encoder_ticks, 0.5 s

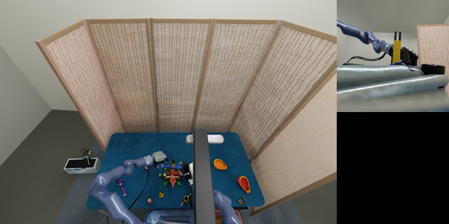R joints 54 -124 -13 -49 131 -84 -95, 422 9 186, -8 74 67, 100 4 8, 40, tips -35 80 131, -33 141 133, -28 83 92, -42 84 79, -72 97 93. L joints -57 -60 -23 -87 -38 -20 -245, 420 150 218, -41 -21 -89, 65 -75 -12, 38, tips 17 80 124, 15 138 128, 15 85 84, 29 85 71, 58 99 87. Camera -56 73 1302, 70 4 -72, 5 -100 0
2668,633,1895,1486,3543,1092,969,40,-35,80,131,-33,141,133,-28,83,92,-42,84,79,-72,97,93,1395,1369,1784,1063,1616,1819,-736,38,17,80,124,15,138,128,15,85,84,29,85,71,58,99,87

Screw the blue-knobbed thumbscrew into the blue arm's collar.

2658,606,1878,1584,3515,1112,1040,21,-34,82,130,-31,132,131,-28,83,92,-42,84,79,-72,97,93,1395,1369,1784,1063,1616,1819,-736,0,17,79,125,15,137,128,15,85,84,29,85,71,58,99,87
